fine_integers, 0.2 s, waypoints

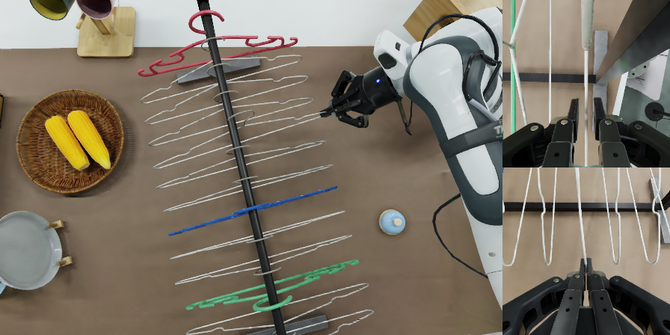R 703 -170 176, -12 64 -76, 98 21 2, 4. L 208 -4 208, 10 -41 -90, -97 -24 0, 17. Camera 467 2 874, 16 0 -99, -2 -100 0
70338,-16979,17617,-15892,-19775,-6015,371,20763,-366,20813,22287,-17385,4942,1749

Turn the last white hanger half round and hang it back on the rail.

72043,-22791,21805,-16739,-20501,-5925,0,20230,1505,24848,22295,-17361,4952,1788
